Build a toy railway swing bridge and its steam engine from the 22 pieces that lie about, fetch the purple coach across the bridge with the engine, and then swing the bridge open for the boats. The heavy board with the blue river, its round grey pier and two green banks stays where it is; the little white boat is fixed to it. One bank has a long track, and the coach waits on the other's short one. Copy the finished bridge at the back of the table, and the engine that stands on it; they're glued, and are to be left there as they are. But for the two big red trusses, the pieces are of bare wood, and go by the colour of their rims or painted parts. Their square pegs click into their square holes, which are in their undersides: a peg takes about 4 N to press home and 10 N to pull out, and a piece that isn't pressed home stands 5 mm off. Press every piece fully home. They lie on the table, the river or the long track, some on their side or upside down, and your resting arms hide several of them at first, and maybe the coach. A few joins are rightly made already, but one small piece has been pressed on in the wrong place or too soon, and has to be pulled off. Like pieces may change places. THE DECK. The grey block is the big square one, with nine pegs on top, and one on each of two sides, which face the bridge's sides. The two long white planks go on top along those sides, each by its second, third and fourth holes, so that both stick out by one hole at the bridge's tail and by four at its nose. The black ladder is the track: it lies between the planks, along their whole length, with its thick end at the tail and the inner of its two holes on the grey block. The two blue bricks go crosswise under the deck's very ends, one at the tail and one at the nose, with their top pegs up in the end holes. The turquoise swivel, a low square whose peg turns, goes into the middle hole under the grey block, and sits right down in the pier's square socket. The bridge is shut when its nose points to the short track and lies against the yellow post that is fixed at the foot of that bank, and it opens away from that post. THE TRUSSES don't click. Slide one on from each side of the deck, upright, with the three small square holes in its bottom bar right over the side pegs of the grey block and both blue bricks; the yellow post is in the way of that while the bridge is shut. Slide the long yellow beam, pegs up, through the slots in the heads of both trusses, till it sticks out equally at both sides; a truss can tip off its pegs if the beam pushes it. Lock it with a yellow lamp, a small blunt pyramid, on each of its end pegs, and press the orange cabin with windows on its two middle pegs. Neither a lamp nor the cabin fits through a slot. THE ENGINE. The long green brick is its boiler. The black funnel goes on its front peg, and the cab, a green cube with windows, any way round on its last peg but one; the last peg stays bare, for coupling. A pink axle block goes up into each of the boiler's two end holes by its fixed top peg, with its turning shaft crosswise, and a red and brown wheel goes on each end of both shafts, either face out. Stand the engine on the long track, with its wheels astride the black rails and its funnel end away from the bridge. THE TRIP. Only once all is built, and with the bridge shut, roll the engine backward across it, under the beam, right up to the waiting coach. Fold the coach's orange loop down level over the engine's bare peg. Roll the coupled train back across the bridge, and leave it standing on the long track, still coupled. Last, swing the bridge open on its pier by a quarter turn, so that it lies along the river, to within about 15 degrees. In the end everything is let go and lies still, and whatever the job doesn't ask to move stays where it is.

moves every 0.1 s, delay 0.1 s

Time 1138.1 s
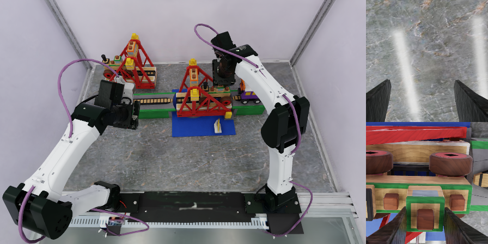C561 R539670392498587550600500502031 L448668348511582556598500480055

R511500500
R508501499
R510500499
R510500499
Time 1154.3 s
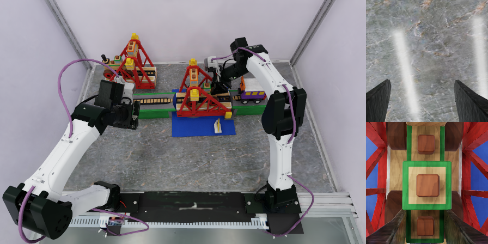C561 R527677389423563499497499600031 L448668348511582556598500480055

R485503501498501498490
R487504501498501498490
R487504501498501498490
R487504502498501498490
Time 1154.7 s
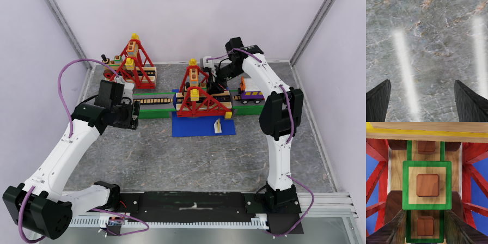C561 R523676389422563499497499600031 L448668348511582556598500480055

R487505502498501497490
R489505503498501497490
R493507504498501497490
R497509506499502497490
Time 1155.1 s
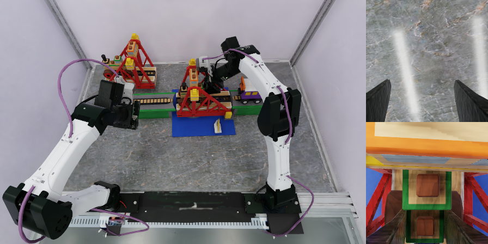C561 R520675387422563498496499600031 L448668348511582556598500480055

R500511507499502497490
R500511507499502497490
R500511507499502497490
R500510507
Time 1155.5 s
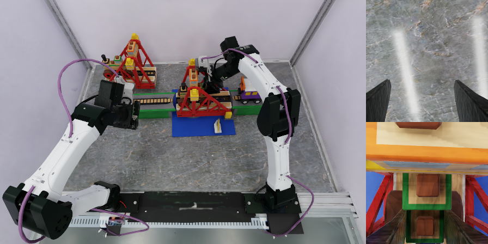C561 R519675387423563498497500600031 L448668348511582556598500480055

R500509506
R501509505
R502509504
R503506502
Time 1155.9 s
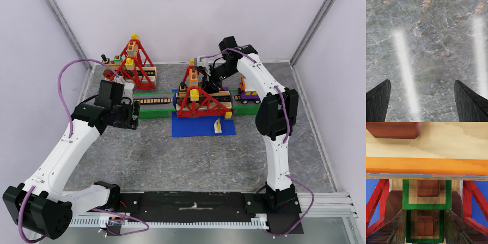C561 R519676389423564498498501600031 L448668348511582556598500480055

R502500500
R503500500
R502500500
R502500500
R502500500
R502500500
R502500500
R502500500
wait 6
R500500499500500500508
